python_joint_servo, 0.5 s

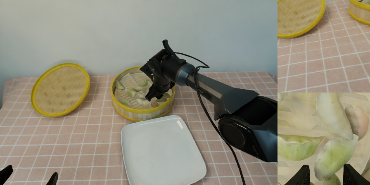R joints 33 144 -130 -18 65 -3, 505 -46 57, 37 -9 -93, 60 -74 31, 33. L joints -5 -2 1 1 25 4, 172 284 147, 93 -5 -36, -10 -99 -13, 99. Camera 39 31 547, 69 2 -72, -1 -100 -3
right.servo_j([0.570, 2.507, -2.266, -0.310, 1.139, -0.050])
right.gripper.move(0.033)
left.servo_j([-0.092, -0.031, 0.011, 0.019, 0.443, 0.076])
left.gripper.move(0.099)

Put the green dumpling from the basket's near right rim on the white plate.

right.servo_j([0.547, 2.475, -2.172, -0.297, 1.114, -0.060])
right.gripper.move(0.022)
